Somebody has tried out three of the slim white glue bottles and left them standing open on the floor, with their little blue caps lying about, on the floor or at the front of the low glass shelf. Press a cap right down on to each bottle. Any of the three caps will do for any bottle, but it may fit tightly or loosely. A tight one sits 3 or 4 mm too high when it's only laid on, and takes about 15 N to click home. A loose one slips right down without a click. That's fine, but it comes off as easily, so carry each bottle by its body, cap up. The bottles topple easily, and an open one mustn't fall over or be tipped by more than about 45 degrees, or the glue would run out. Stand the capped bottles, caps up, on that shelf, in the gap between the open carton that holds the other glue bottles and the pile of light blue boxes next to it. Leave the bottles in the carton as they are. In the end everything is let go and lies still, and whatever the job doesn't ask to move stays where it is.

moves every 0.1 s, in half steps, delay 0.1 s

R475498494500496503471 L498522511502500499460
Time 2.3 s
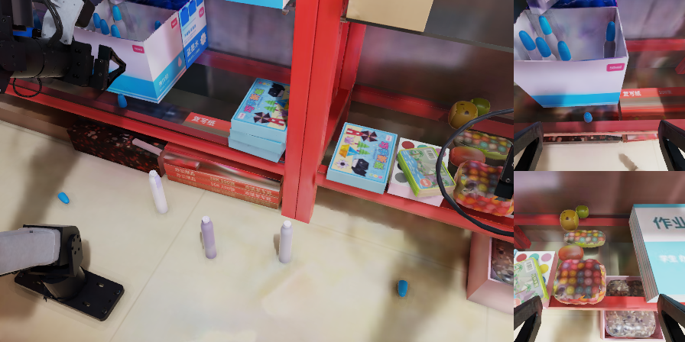C547 R596604344530553579594499466098 L428604410532554578593500463098

R449496488499494506471 L497542522505500496460
R425492486500488507485 L493568518503500498463
R415488483506488508500 L492580509500500497481
R415490483504488509500 L491580502500502497491
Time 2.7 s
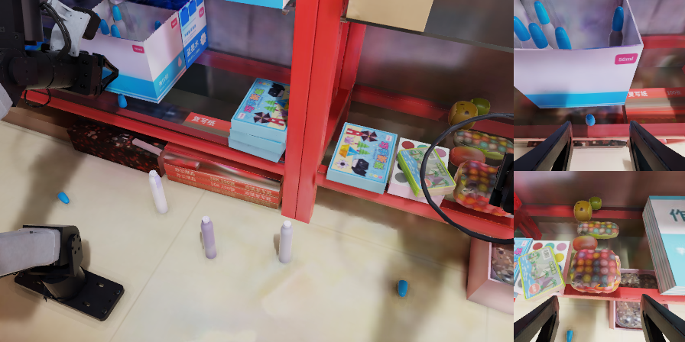C547 R589606343524556579595501470070 L427611413531553579593500463049

R443496487503494508500 L496546498
R447506499502492506500 L500530520508504497500
R439516508502488506500 L505520546512504496500
R425520513502484506500 L506530558511504494500
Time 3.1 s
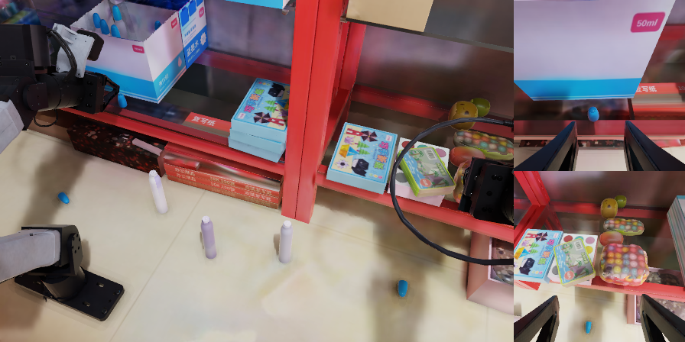C547 R575605342513556582598504481069 L426621416531549581593500464041

R428516521505486504500 L506540545504502495500
R434516529507488502500 L507540530498502494500
R438520534506490501500 L508532521499502496500
R462514523 L506512515
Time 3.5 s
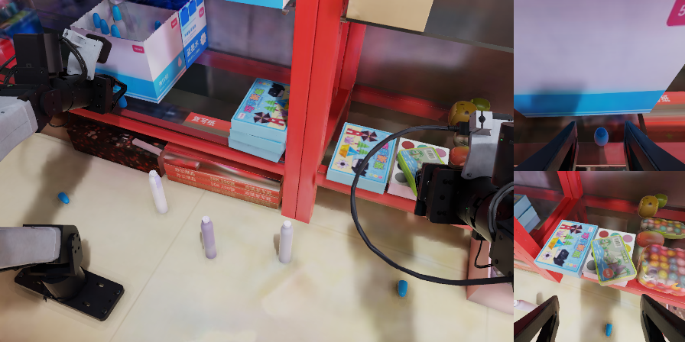C547 R561609346501554584600504497069 L426627424531546583593501464041

R460514523504496499500 L505516506
R450518530507494500500 L504512502
R434526535507488500500 L506512501
R458522524504494499500 L506510501
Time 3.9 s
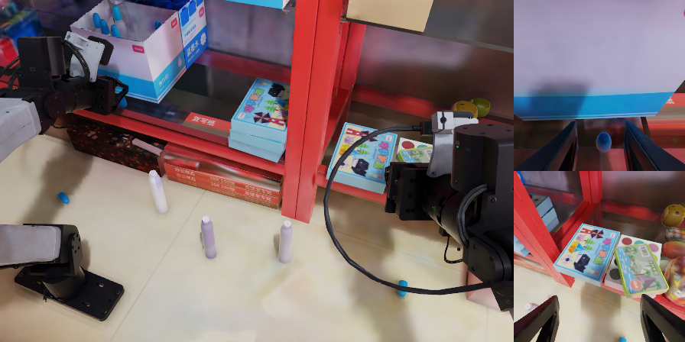C547 R551611351494550586600503505069 L426629425531546583593501464041

R456520518504496499500 L504506502
R443520520507494500500 L504502502
R428524521507490500500 L504502502
R455522514 L504502502
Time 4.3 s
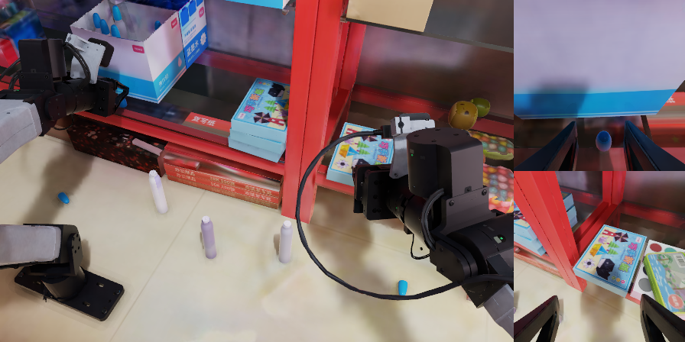C547 R541615355488548587599502513069 L426630425531546583593501464041

R454522509504496499500 L504502502
R443520510510494503500 L504502502
R429530508508490501500 L503502500
R428538501507490500500
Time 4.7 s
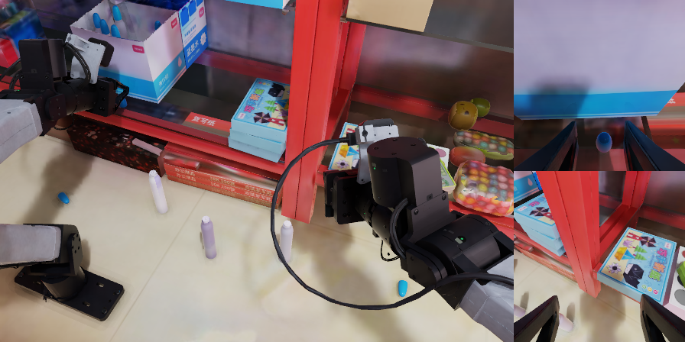C547 R530619357482545588598501519069 L426630425532546583593500464041

R428536497508490501500
R428536494508490501500 L504500499
R454528495 L504500499
R454530489503496500500
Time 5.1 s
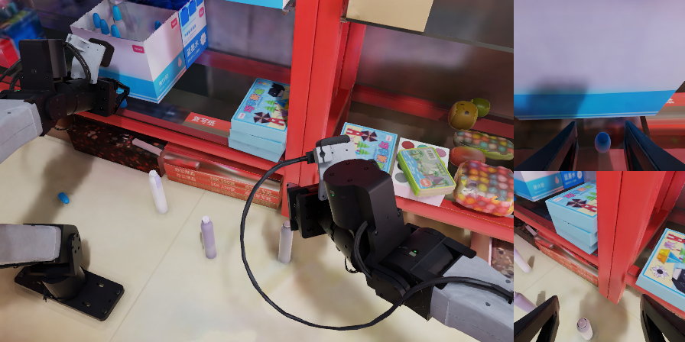C547 R517625357474541588596499528069 L426630425532546583593500464041

R446528485507494502500
R432538479508490504500
R455532484504494502500
R459534478503494500500
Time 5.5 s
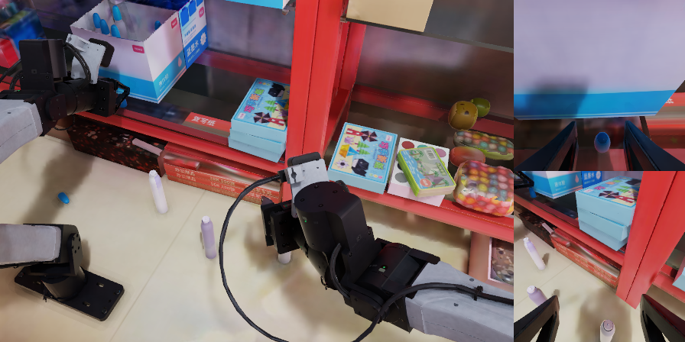C547 R507630354468537587594499535069 L427630425532546583593499464041

R451532474506492505500
R439542465508488504500
R461538474503492500500
R466538471503492500500
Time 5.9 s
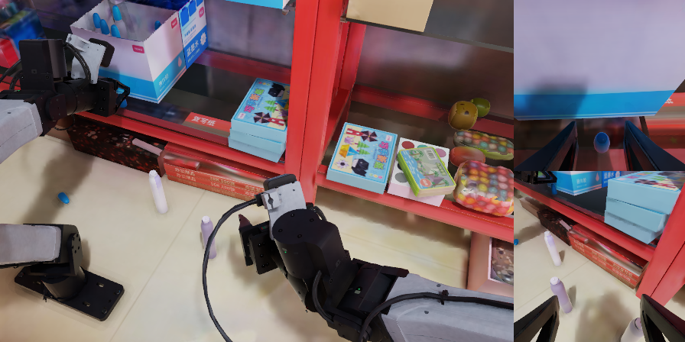C547 R499635350462533586591499541069 L427630425533546583593499464041

R458536464506488505500
R447548452505484504500
R466542465502490499500
R468544467503486500500
